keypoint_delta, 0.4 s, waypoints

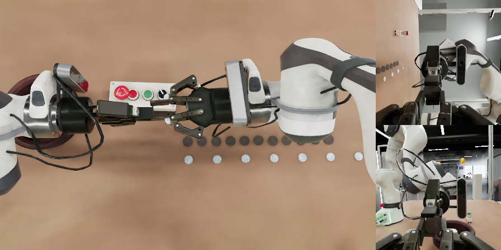R -51 633 149, -100 -3 -8, -8 0 100, 28. L -69 633 140, 100 0 2, 0 -100 0, 27. Camera 892, 2 98 18, 100 -2 0

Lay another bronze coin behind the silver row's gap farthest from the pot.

R500500500498500527502500472 L500500500500523499500478499
